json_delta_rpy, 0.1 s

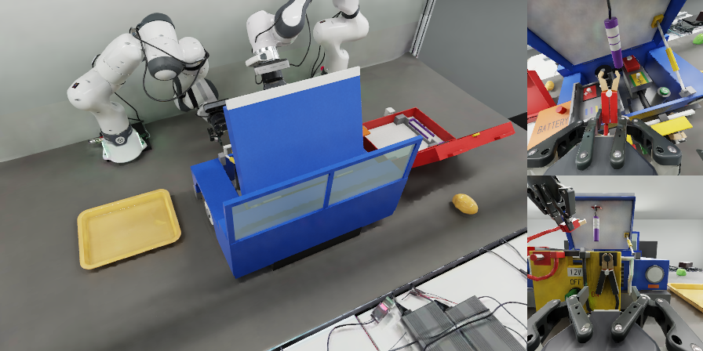R 257 -114 129, 100 1 2, 1 -100 2, 84. L 372 45 296, 69 -2 -72, -20 -97 -16, 31. Camera 1335 -459 1077, -64 29 -71, 41 91 0

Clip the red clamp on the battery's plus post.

{"right": {"position": {"x": 0.0, "y": -0.7, "z": -1.0}, "grip": 1.00}, "left": {"position": {"x": 5.0, "y": 5.6, "z": -3.8}, "rotation": {"roll": -0.4, "pitch": 3.2, "yaw": 2.5}, "grip": 0.00}}
